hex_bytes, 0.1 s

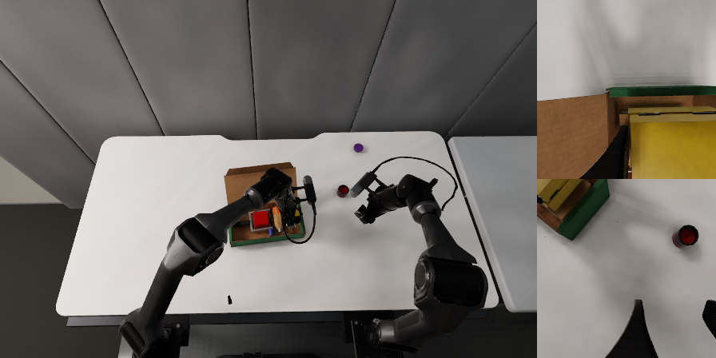R 294 873 393, -24 94 25, 69 -1 72, 57. L 81 935 402, 25 97 3, 14 0 -99, 72. Camera 1025, 1 87 49, 100 -1 0

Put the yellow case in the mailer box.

8008008008008008006BA7F47FD8598147F9806699
